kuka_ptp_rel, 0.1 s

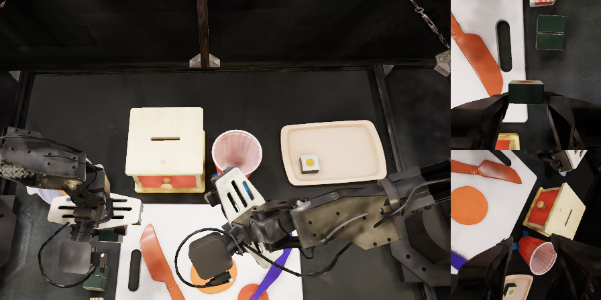R joints 11 -1 18 -31 51 -10, -4 -33 195, 32 49 -81, 69 46 55, 51. L joints 3 -2 35 -10 58 102, -3 166 83, -16 -3 -99, 5 100 -4, 36. Camera -219 -29 866, 44 -2 -90, -2 -100 2

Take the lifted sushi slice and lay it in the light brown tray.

R: PTP_REL {A1 -0.04, A2 0.00, A3 0.13, A4 0.02, A5 -0.09, A6 0.01}
R: GRIP(52.3)
L: PTP_REL {A1 3.78, A2 2.32, A3 -2.47, A4 -7.05, A5 2.01, A6 4.00}
L: GRIP(21.2)
